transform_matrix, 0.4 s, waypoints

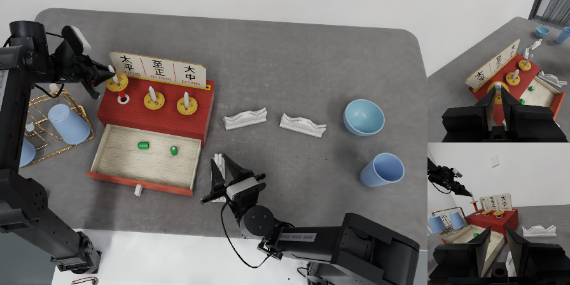R 247 -27 161, 88 47 -2, 46 -86 -20, 32. L 434 261 238, 46 -59 -66, -78 -63 2, 10. Camera -1 -8 876, 38 0 -92, 5 -100 2
right matrix: 0.118 0.460 0.880 0.247 -0.168 -0.864 0.475 -0.027 0.979 -0.204 -0.025 0.161; gripper: 0.032
left matrix: 0.420 -0.780 0.463 0.434 -0.505 -0.625 -0.595 0.261 0.754 0.015 -0.657 0.238; gripper: 0.010

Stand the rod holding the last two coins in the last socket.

right matrix: 0.118 0.460 0.880 0.247 -0.168 -0.864 0.475 -0.027 0.979 -0.204 -0.025 0.160; gripper: 0.034
left matrix: 0.415 -0.783 0.463 0.436 -0.505 -0.622 -0.599 0.264 0.757 0.015 -0.654 0.225; gripper: 0.000
